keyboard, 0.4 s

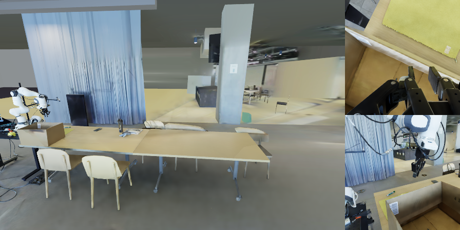R -2083 758 2588, -14 97 22, 93 5 35, 26. Camera 1130, 0 27 96, 100 0 0

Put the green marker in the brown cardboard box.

> d9 w113 q20 l2 z6
